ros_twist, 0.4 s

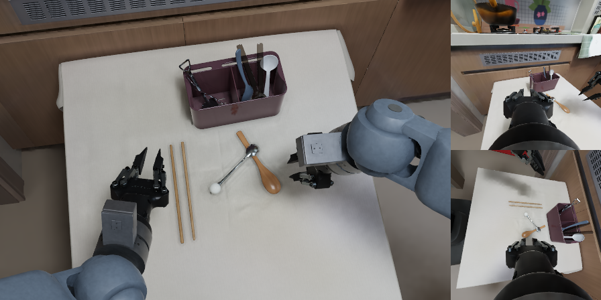R 432 -106 119, 20 29 -94, 98 -2 21, 22. L 476 134 177, 83 -22 -51, -26 -97 0, 22. Camera 106 60 1154, 34 -5 -94, -14 -99 0

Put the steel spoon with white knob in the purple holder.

right_twist: {linear: {x: 0.032, y: 0.170, z: -0.089}, angular: {x: -0.49, y: 0.16, z: 0.89}}
right_gripper: {position: 0.022}
left_twist: {linear: {x: -0.139, y: 0.245, z: -0.006}, angular: {x: 0.09, y: 0.30, z: -0.07}}
left_gripper: {position: 0.022}
